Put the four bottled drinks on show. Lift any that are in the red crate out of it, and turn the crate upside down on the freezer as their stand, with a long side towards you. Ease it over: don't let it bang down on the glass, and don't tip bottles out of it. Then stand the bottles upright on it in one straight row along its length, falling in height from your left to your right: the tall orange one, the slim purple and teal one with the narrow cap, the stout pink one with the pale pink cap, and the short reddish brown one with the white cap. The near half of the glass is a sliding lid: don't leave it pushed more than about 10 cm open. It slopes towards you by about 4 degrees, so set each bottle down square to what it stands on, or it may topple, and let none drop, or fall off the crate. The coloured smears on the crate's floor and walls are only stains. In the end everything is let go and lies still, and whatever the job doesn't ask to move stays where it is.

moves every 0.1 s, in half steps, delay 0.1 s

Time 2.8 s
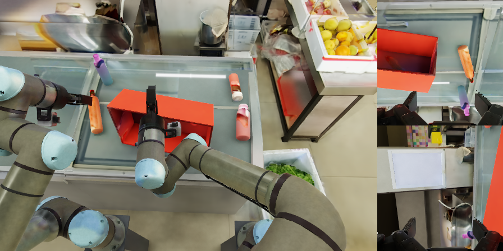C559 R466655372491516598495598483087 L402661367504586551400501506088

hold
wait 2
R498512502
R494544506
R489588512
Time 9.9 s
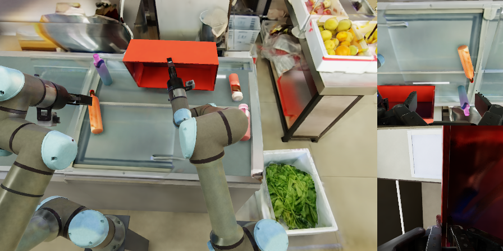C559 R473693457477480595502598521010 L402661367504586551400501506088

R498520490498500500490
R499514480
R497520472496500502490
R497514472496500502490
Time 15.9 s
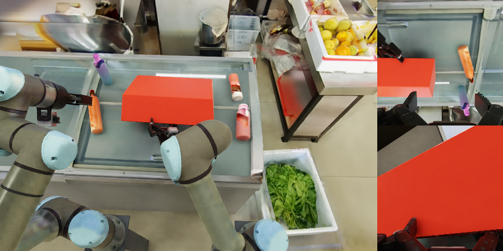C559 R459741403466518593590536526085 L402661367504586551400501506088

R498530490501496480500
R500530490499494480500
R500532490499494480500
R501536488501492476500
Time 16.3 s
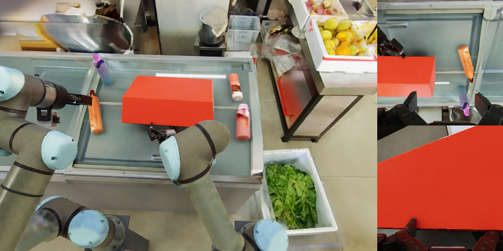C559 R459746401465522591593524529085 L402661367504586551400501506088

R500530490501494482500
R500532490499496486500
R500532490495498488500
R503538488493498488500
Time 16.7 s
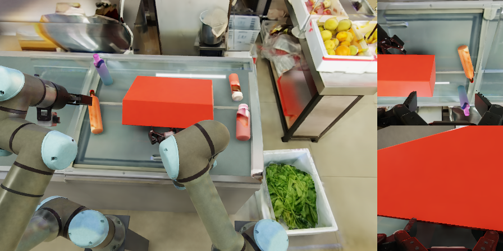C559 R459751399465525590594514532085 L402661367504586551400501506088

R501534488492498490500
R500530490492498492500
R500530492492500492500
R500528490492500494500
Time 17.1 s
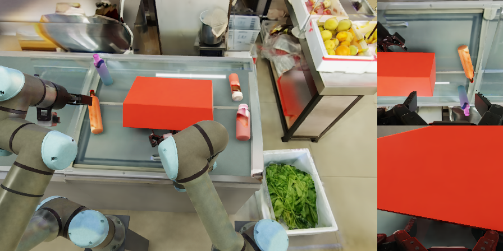C559 R459756398466531589594510532085 L402661367504586551400501506088

R500524492492500496500
R500524492492500498500
R500522494492500498500
R500520494494500498500
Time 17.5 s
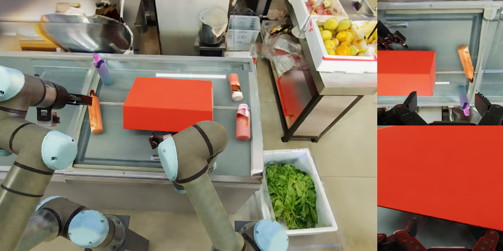C559 R459760397467535588594510532085 L402661367504586551400501506088

R502520494494500498500
R500516494
R500514496496500498500
R500514496
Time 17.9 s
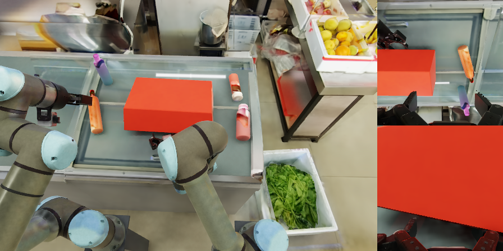C559 R459762396467537587594510532085 L402661367504586551400501506088

R502514496494500498500
R500514496
R500512496
R500508498498500498500
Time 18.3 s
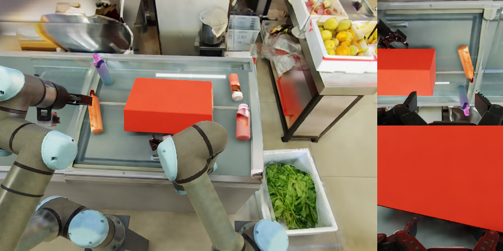C559 R459764396467539586594510531085 L402661367504586551400501506088

R502510498
R500510498496500498500
R500510498
R500510498
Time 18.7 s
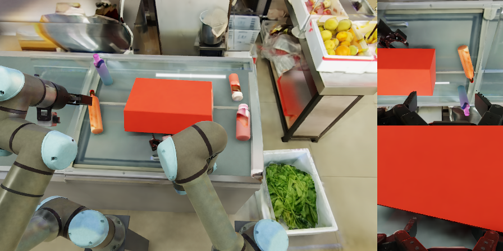C559 R459765396468541585595509531085 L402661367504586551400501506088

R500508496498500500500
R500508496
R500510496496500500500
R500510496
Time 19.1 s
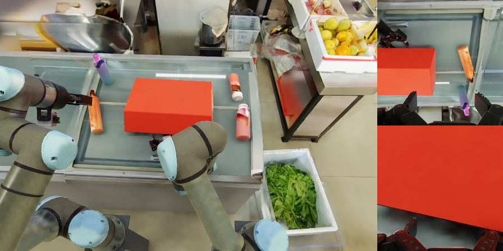C559 R459766395468541585595510531085 L402661367504586551400501506088

R502510496496500498500
R502508498
R502508498
R500504500
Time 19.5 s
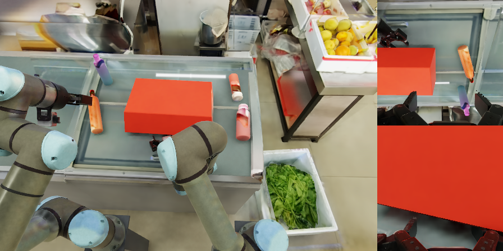C559 R459767395468542585595510531085 L402661367504586551400501506088

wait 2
R500504498
R500504498
R500504498
hold
R500504500
R500504500
R500506500
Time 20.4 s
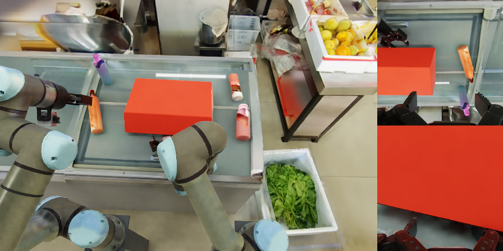C559 R459768395468543585595509531085 L402661367504586551400501506088

R500504500
R500504500
R500504500
R500504500
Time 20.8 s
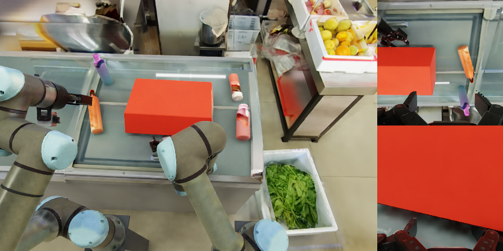C559 R460769395468543585595509531085 L402661367504586551400501506088

R500504502
R500504502
R500504502
R500504500
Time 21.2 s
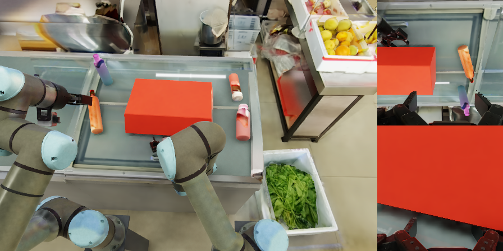C559 R459770395468543585595509531085 L402661367504586551400501506088

R500506500
R500506500
R500504502
R500506500
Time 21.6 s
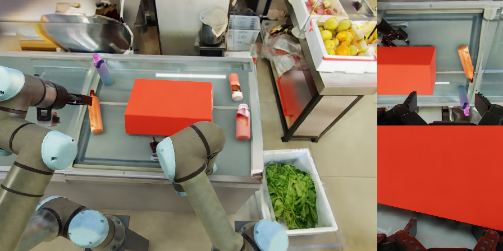C559 R459770395468543585595509531085 L402661367504586551400501506088

R500500500
hold
R500498500
hold
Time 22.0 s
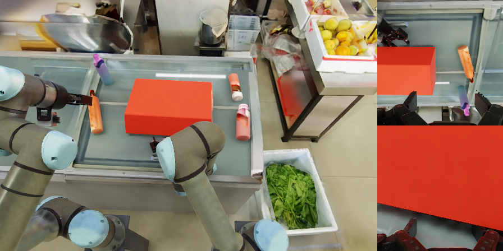C559 R459770395468543585595509531085 L402661367504586551400501506088

R499498488494500500500
R497496476490500502500
R497496478490500502500
R499496478480500503500
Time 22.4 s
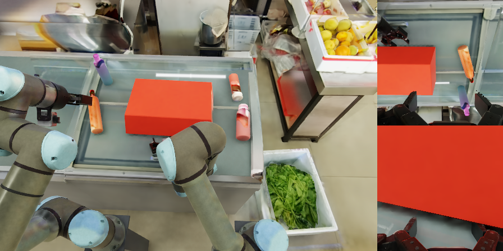C559 R459770392468547582595511530085 L402661367504586551400501506088

R499496474468500503500
R499494468460500504500
R497496468462500502500
R499498476472500503500
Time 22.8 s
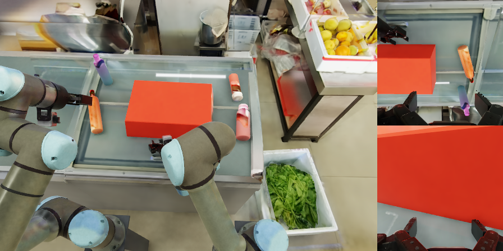C559 R459770386467563570594519527085 L402661367504586551400501506088

R499474476474500503500
R499454474474500503500
R499412470476500503500
R499394474480500501500
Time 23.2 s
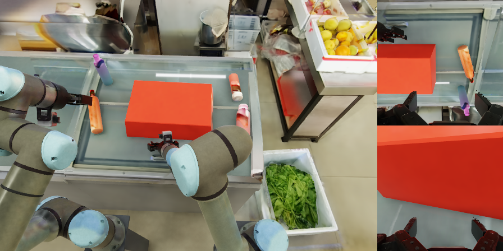C559 R458763381466574558594525524085 L402661367504586551400501506088

R501378480486502501500
R499378484488502501500
R498376490
R498374492
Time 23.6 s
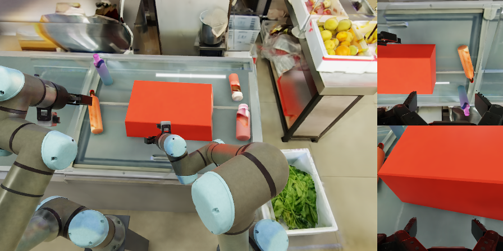C559 R458741378466578552594527521085 L402661367504586551400501506088

R500420496
R500464498
hold
hold
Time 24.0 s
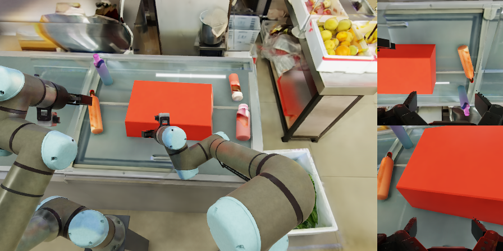C559 R458731377466578553594527521085 L402661367504586551400501506088

R500466500
R500432500
R500390500
R500378500
R506368502498500498500
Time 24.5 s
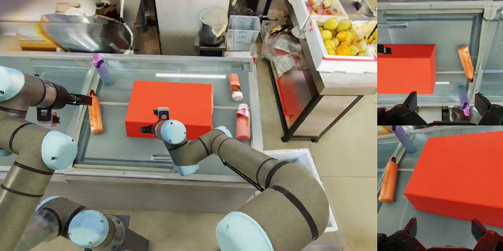C559 R458715377466578552594527521085 L402661367504586551400501506088

R512372505496502496500
R541382516489506487500
R565394523481510481500
R573410527477510479500
